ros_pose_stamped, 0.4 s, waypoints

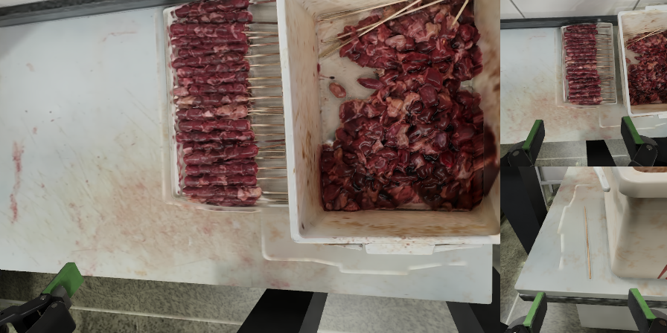R 268 -231 66, -9 88 -47, 99 10 -1, 91. L 344 322 533, 45 -1 -89, 0 -100 1, 91. Camera 462 9 859, -7 28 -96, -3 -96 -28
right_pose: {position: {x: 0.2679, y: -0.2307, z: 0.0664}, orientation: {x: -0.576, y: -0.636, z: -0.342, w: 0.383}}
right_gripper: {position: 0.0908}
left_pose: {position: {x: 0.3444, y: 0.3219, z: 0.5335}, orientation: {x: 0.973, y: 0.002, z: 0.231, w: 0.003}}
left_gripper: {position: 0.0908}

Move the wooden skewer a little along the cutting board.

right_pose: {position: {x: 0.2682, y: -0.2288, z: 0.0662}, orientation: {x: -0.577, y: -0.635, z: -0.343, w: 0.383}}
right_gripper: {position: 0.0869}
